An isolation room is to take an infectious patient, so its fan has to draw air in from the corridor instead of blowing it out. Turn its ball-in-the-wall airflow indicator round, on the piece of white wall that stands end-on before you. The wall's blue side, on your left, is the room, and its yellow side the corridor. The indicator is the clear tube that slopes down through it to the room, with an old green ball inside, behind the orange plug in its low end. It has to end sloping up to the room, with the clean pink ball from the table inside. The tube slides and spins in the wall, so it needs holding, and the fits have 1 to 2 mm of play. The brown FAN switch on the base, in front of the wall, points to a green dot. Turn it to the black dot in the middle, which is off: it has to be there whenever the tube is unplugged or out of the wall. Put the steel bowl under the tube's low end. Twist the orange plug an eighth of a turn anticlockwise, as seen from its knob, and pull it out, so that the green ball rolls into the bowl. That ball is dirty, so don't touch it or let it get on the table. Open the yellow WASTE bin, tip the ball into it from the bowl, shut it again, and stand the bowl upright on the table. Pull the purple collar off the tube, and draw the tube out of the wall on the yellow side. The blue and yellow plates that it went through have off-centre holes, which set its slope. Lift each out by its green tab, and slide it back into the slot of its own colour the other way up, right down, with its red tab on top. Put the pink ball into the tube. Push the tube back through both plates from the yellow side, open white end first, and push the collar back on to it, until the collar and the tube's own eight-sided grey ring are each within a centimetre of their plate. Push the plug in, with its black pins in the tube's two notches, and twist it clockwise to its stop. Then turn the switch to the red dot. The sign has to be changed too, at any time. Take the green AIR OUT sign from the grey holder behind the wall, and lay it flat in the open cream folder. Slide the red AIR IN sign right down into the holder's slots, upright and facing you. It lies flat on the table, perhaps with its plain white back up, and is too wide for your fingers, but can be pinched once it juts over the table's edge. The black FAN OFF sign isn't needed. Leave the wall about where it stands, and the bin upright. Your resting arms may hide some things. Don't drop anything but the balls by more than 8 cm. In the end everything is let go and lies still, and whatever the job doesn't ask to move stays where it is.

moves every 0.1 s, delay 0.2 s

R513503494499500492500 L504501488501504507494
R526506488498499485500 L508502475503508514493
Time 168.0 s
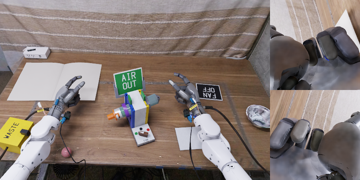C548 R545664409419473551465453419094e588643265 L442667406589486544468548581094e408641263

R537507484498499481491 L510503468503510517491
R538508483498499480491 L512505467503510516495
R536508482498499480492 L512504467503510516493
R536508482498499480500 L511505466503510517495
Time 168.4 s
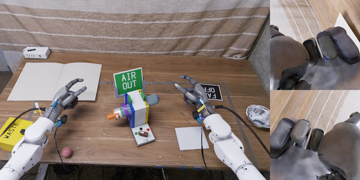C548 R557666404414494550455461419084e597638260 L446667395595505532468537587082e401638258

R536508482497499480494 L511504466503510517492
R535509483497499479500 L511504467503510516495
R535508483498498479495 L511503467503510516493
R535508483498498480500 L510502468503510517495
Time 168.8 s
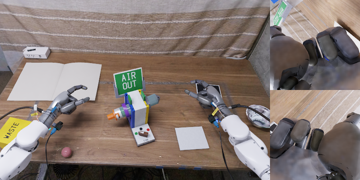C548 R568669398415516549448471420077e607631255 L450668384595524521473528592072e394633252

R536508482497499480494 L509502468503510517492
R535508482497499480500 L509501468504510517495
R534508482497499480494 L510502468504509517493
R534509482497499480500 L510502468503509516495
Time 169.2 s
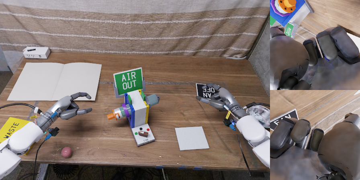C548 R583672392423543547443486419067e617620251 L455669370587548509481516597059e385623247

R534509482497498480494 L511502467503510516492
R533509482497498480500 L510502467503510517495
R534509482498499480494 L511501468503510517493
R533509482497498480500e506486487 L511501468503510517495
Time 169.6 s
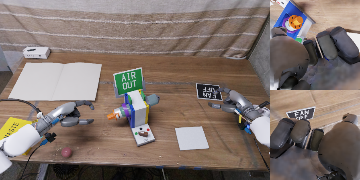C548 R597674386436563545442499419058e622611247 L459669358575567501492509599048e379613244

R533510481497498481495e503491485 L513502470503510517493e493482492
R533508482498500482500 L516503472503510517500e497491491
R533510481497500482494 L520502479504508516500
R531510481496499481500e501495487 L523502483504507516500
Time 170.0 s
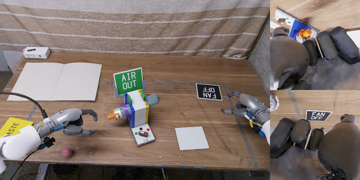C548 R610677380455579542445513417050e624605243 L464671348556583495503504600039e376606243

R532510481497498480494e499501485 L528504488503507517496e506517507
R532509482498500483500 L533505492503507517500e511531512
R532510482497500483494 L539502499504505516500
R531510482497499482500e499500488 L543503503504505516500
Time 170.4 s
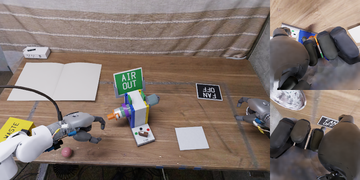C548 R623680374477589539452525416041e625603239 L473674344531595496511501599035e379612247

R518506488498499489500e497507489 L533500501502504508500
R519506488499501491500 L533501502502504507500
R525506487499500486500 L531507506503503514500
R520506489498499489500 L531504502501503509500
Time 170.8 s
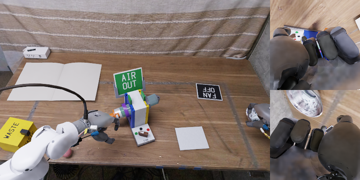C548 R631682370492593537457531415038e625602236 L482676346515599499515499599035e386623255

R519507488498499489492e498505492 L534504502501503509500
R525506488498499484492e497507491 L532508507503503515500
R520506489499501490500 L531506502502504510500
R508504494499501497500 L530506501502504509500
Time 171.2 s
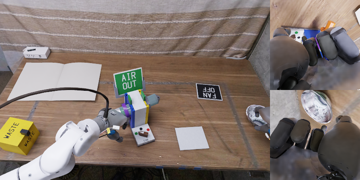C548 R640683366511593536466537414029e625602234 L493678348497600502518499598035e398633265

R502502497 L525508504502503511500
L530507502501503510500
Re497508496 L518504501501502507500
Re496509495 L514503501501502506500
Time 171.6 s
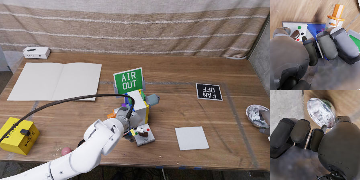C548 R642684364513593535466537414029e624604232 L503681349483598504522499598035e410638274

L512504502501502506500
L514504502501502505500
L511503501501501505500
L509503501501501504500
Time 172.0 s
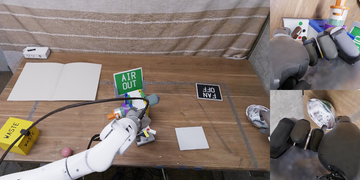C548 R642685364513593535466537414029e623605232 L508682350476597506524500597035e418640279

L509502501501501503500
L508503501501501504500
Re497506497 L509502501501501504500e511497511
Re497506497 L507502500500501503500e508496510
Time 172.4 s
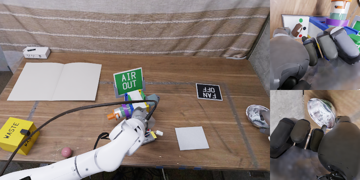C548 R642684364514593535466537414029e623606231 L511683351471595508525500597035e423640281

L503501501
L501500500
hold
hold
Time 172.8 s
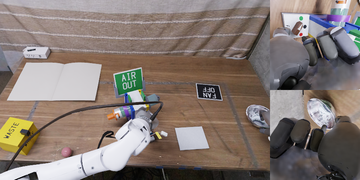C548 R642685364513593535466537414029e623607231 L513683351469595508526500597035e425639284

hold
hold
hold
hold
R509502499 L504508508
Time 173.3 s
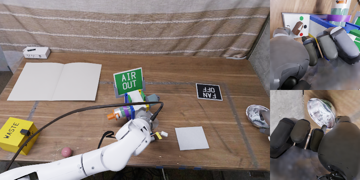C548 R642684364514593535466537414029e623607231 L513683351468595508526500597035e425639284

R516503498 L507516515
R515502498 L505513513
R507500500 L500513509
R501499501 L499514508
R500499501 L498515507
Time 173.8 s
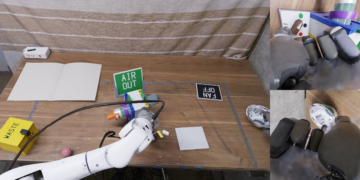C548 R647686363514593534466537414029e623607231 L515688355469595509526500597035e427640284

L499510503
L498508501
L498508501
L496509501
